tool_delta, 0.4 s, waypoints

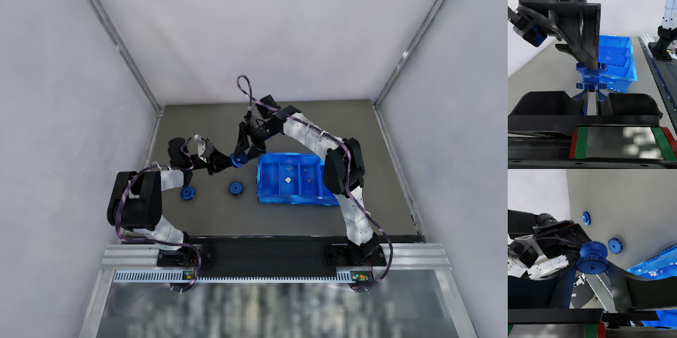R -75 689 444, -79 60 -13, 58 80 17, 61. L -120 712 429, 98 6 18, 18 1 -98, 12. Camera 855, -4 87 48, 100 4 0

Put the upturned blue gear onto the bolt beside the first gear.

R500501503501498500459 L500500500501500500488
